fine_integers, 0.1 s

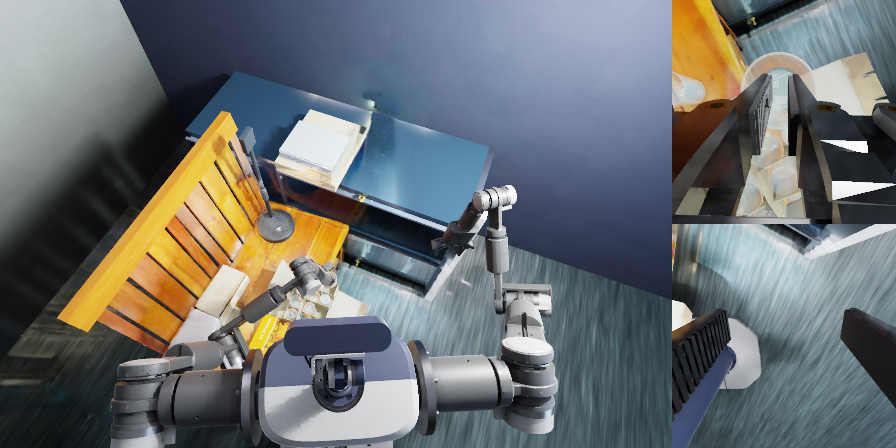R 461 -414 294, 0 2 -100, -2 -100 -2, 73. L 442 0 162, 22 -28 -93, -78 -63 0, 11. Camera -85 8 1479, 50 -3 -86, -5 -100 0
46061,-41433,29429,-31205,306,15,7344,44244,43,16222,26556,-12741,4878,1132

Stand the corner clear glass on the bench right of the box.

46061,-41433,29429,-31199,319,0,7408,47097,848,15605,27018,-12179,5025,2000
